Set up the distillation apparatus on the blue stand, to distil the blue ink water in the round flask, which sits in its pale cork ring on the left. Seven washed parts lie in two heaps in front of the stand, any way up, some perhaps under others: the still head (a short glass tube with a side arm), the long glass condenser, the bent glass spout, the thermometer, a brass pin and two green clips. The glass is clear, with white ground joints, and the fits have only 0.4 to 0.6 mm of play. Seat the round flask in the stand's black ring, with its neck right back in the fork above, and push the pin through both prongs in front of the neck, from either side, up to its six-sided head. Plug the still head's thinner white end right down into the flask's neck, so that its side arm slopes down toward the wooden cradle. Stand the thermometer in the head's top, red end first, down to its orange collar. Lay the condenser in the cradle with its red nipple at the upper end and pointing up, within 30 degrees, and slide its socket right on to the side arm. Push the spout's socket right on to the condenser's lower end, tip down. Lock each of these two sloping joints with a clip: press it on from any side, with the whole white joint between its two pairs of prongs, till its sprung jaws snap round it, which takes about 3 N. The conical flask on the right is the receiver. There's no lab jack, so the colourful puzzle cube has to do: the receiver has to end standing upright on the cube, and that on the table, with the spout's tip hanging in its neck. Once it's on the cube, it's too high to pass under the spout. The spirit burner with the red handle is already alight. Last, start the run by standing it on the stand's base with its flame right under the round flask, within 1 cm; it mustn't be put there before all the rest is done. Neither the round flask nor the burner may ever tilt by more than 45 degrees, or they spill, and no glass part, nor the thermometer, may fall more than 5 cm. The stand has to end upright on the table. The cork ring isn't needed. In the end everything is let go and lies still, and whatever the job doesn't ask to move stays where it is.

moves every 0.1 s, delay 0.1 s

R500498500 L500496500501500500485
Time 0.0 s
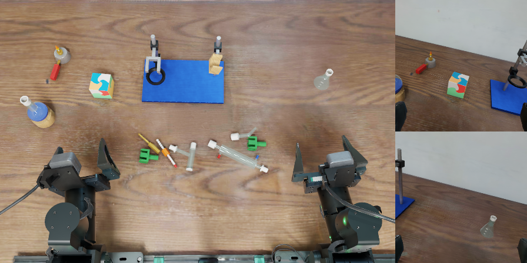C571 R564678306489508599598482513092 L438679305487513598597482516092

R500497500 L500493500501500500485
R496499499496500504500 L487496508497497501492
R493501498493499508500 L474500515493494503500
R491498497492500511500 L468504520489494504500
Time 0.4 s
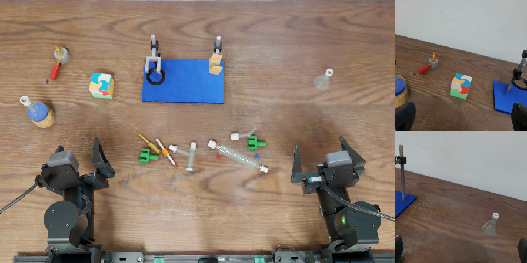C571 R562681305487513598597483515092 L435680307482515597596483520078

R493490497494501513500 L471500521490497504484
R493489497494502514500 L472495523491498504484
R494491498493503515500 L471495525491498505493
R494491498493502515500 L469494525491497505484
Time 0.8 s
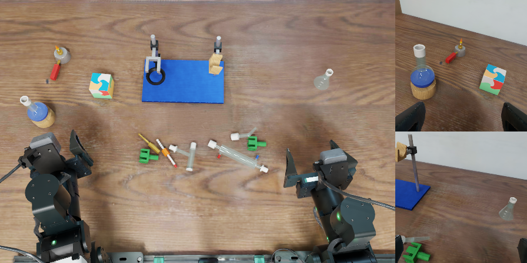C571 R558684304483524596598497518092 L422686313471532590594489534062

R495491499493503515500 L466494525491496505484
R494491498494502515500 L463493525492495505492
R494490499496502512500 L473489520496497504500
R492490498495501513500 L473492521496497504500
